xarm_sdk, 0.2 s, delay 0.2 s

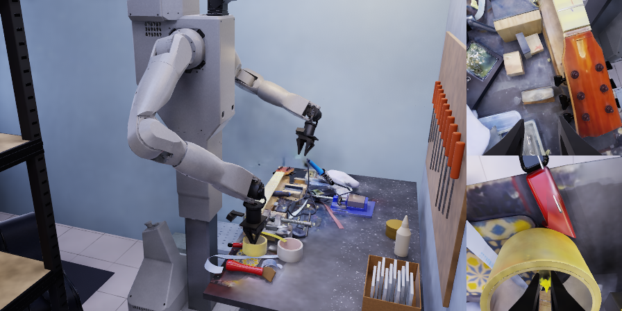R 358 -334 41, 0 0 -100, 15 99 0, 10. L 399 363 161, -14 -52 -85, -97 25 0, 30. Base. Camera 770 -1727 912, -31 89 -34, 94 33 0
right.set_servo_cartesian([358.1, -333.9, 40.6, 180.0, 0.1, 171.4])
right.set_gripper_position(90)
left.set_servo_cartesian([398.5, 362.6, 161.4, 179.9, -32.2, -104.6])
left.set_gripper_position(284)
base.move(0.0, 0.0, 0.0)

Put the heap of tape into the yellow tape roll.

right.set_servo_cartesian([358.8, -333.9, 37.6, 180.0, 0.1, 171.4])
right.set_gripper_position(214)
left.set_servo_cartesian([398.3, 362.3, 161.1, 179.8, -32.4, -104.5])
left.set_gripper_position(285)
